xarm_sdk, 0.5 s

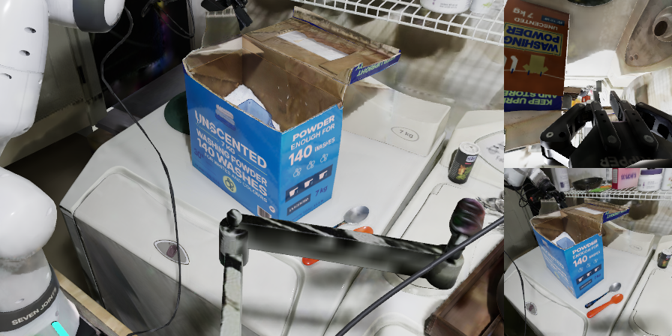R 674 52 265, 3 -76 -65, 100 5 -2, 19. Camera -146 -599 706, 61 46 -64, 61 -79 0
arm.set_servo_cartesian([674.2, 51.5, 265.1, -178.5, 49.5, 94.0])
arm.set_gripper_position(190)

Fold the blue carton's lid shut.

arm.set_servo_cartesian([706.1, -9.2, 227.2, -179.8, 56.8, 92.0])
arm.set_gripper_position(185)
